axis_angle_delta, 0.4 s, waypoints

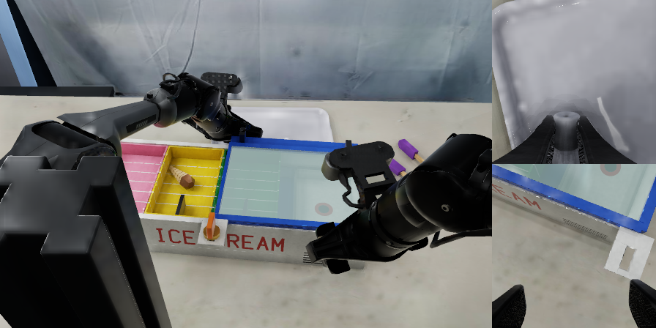R 187 -173 151, 40 15 -91, 35 -94 0, 74. L 564 7 28, 55 -20 -81, -33 -95 1, 16. Camera -157 -48 592, 75 2 -66, 3 -100 0

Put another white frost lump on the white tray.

right position: 0.0 0.0 0.0; gripper: 7.4
left position: 0.9 -0.3 -0.1; rotation: -0.27 -0.96 0.00 1.7; gripper: 0.0
